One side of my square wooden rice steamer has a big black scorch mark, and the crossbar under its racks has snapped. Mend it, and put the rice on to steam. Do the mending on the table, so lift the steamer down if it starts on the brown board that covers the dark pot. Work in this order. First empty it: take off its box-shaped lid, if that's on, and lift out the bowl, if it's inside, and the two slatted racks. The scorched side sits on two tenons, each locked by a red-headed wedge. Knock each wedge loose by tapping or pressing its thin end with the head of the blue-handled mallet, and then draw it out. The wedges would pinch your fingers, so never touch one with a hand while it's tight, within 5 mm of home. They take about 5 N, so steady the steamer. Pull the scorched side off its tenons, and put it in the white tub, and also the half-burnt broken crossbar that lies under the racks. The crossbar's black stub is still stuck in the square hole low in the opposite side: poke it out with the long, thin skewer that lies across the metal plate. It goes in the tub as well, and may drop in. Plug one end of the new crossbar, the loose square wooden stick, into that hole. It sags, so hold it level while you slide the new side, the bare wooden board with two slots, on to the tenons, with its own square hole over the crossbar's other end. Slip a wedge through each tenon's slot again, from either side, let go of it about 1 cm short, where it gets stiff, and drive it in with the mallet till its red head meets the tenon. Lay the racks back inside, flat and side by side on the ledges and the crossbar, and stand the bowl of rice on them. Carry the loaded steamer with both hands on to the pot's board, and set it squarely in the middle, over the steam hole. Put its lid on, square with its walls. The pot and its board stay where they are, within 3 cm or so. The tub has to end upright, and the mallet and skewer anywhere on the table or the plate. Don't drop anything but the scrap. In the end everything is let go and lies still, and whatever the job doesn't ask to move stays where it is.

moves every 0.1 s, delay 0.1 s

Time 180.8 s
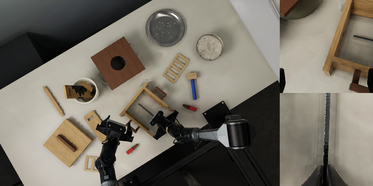C584 R522828250470592524563500578004 L476800249518575564592509463089

L520513477496516496500
L515507486498511497500
L512505488498509496500
L512506488498508495500
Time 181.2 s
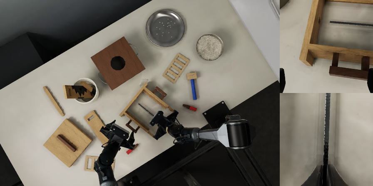C584 R522828250470592524563500578004 L480804243529577557586506449089

L512507488498508496500
L512507489498507496500
L511506491498506496500
L510505491498505496500
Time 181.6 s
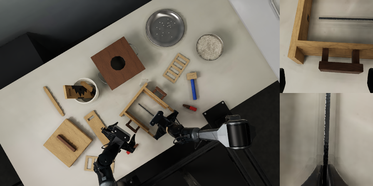C584 R522828250470592524563500578004 L482806240534577554582504443089

L510505491498505495500
L510505491498506495500
L509504493499505496500
L508502496499503496500
